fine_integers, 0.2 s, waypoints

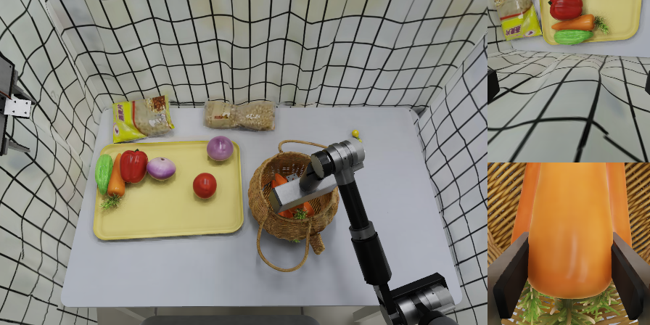R 462 -143 84, 15 4 -99, 38 -92 2, 37. L 460 382 445, 30 -2 -95, -95 0 -30, 82. Camera 79 -8 981, 49 0 -87, 0 -100 0
46168,-14276,8403,-30596,-6125,-2488,3668,45978,38165,44475,-20571,20683,-3358,8200

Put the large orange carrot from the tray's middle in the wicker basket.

46080,-14320,8282,-30596,-6108,-2510,5652,45969,38182,44474,-20566,20687,-3348,8200
